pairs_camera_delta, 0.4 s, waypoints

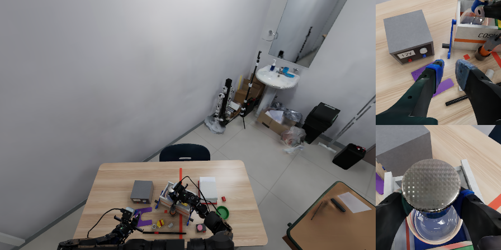R -108 431 1086, -73 -5 68, 58 -57 58, 39. L -271 474 895, 30 -19 93, 93 27 -25, 16. Camera 1222, 2 -70 -71

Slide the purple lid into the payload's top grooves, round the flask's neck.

R: position x=+1 y=+1 z=+1 rotation rx=-0.3 ry=+0.0 rz=-0.1 grip=+23 | L: position x=+0 y=+0 z=+0 rotation rx=+0.1 ry=+0.0 rz=+0.0 grip=+24
